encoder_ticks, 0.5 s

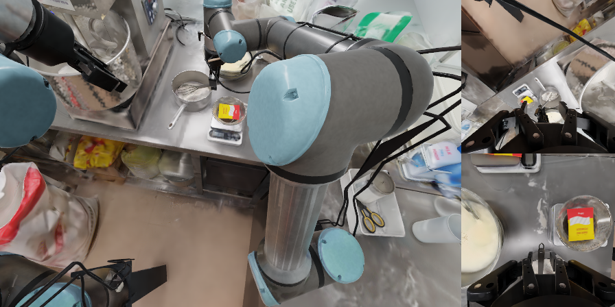R joints 95 -61 87 -116 -90 -67, 645 -112 100, 0 0 -100, -95 30 0, 40. L joints 60 -109 109 -114 -101 23, 433 151 371, 25 -36 -90, 82 57 0, 68. Camera 57 -2 740, 40 -16 -90, -18 -98 10
3131,1358,3037,725,1023,1286,40,2729,810,3285,753,901,2307,68

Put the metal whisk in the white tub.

3131,1359,3034,727,1023,1286,0,2729,810,3285,753,901,2307,68
